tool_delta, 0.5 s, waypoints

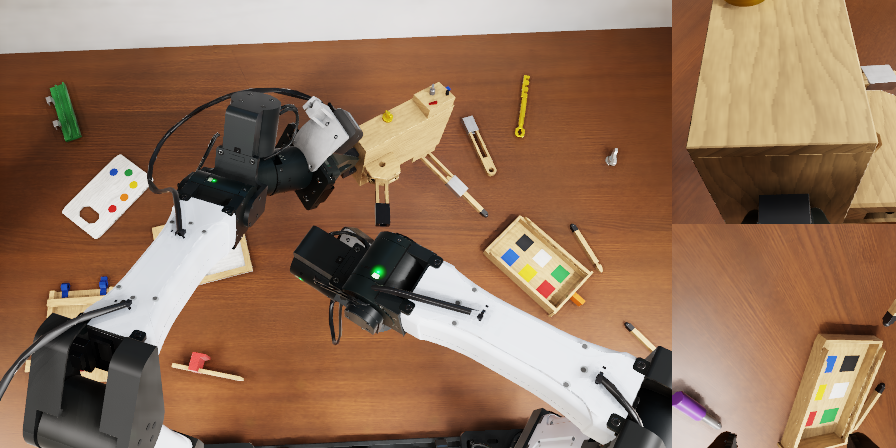R 103 715 211, 32 85 41, 42 -52 75, 35. L 16 702 377, 73 52 44, 52 -1 -86, 14. Camera 896, 0 93 37, 100 0 0

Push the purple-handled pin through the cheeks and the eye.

R462462544519474452499 L500500500500500500486
